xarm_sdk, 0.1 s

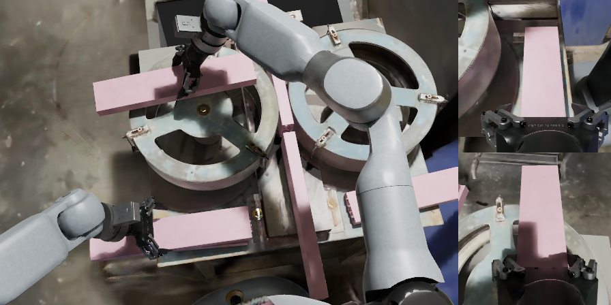R 661 -23 165, 3 47 -88, 99 -13 -3, 83. L 325 104 75, -12 -51 -85, -98 19 2, 102. Camera 98 28 1255, 30 -10 -95, -33 -94 0
right.set_servo_cartesian([661.4, -22.6, 165.2, -177.8, -28.1, 81.6])
right.set_gripper_position(693)
left.set_servo_cartesian([325.3, 103.9, 75.5, 178.7, -31.6, -100.3])
left.set_gripper_position(850)

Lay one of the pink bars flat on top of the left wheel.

right.set_servo_cartesian([661.2, -22.0, 165.7, -177.6, -28.4, 81.5])
right.set_gripper_position(353)
left.set_servo_cartesian([325.3, 104.0, 70.4, 178.5, -31.5, -100.3])
